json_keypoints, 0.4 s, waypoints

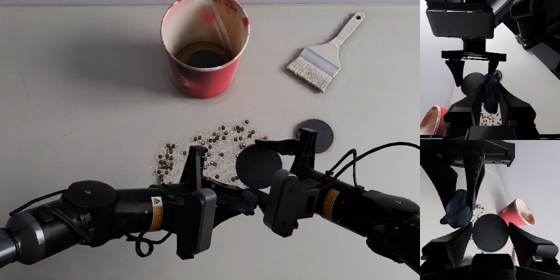R 242 -80 175, 52 70 -49, 80 -20 57, 74. L 186 -38 185, 19 -85 -49, -82 13 -56, 25. Camera -2 -8 850, 40 1 -92, 0 -100 -1
{"right": {"points": [179.6, -163.6, 234.0, 205.0, -70.5, 148.8, 279.6, -89.0, 202.2]}, "left": {"points": [163.3, 64.1, 244.0, 167.9, -34.9, 172.6, 205.1, -41.0, 198.0]}}

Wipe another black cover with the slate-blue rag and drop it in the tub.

{"right": {"points": [225.9, -145.0, 237.7, 276.0, -60.8, 163.7, 317.4, -78.3, 190.2]}, "left": {"points": [157.3, 79.1, 256.8, 171.7, -23.9, 196.1, 187.8, -26.5, 207.7]}}
